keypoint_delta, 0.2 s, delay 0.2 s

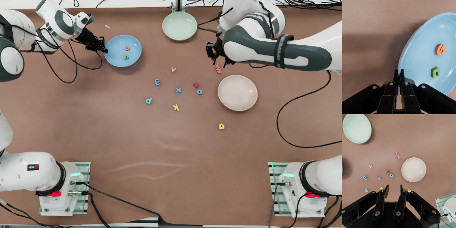R 184 772 485, 0 100 0, 94 0 -35, 39. L -371 984 701, 48 88 0, 88 -48 0, 6. Camera 1044, -2 94 33, 100 2 0

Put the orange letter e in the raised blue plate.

R500500500504500499496500502 L501526503491506498500500498
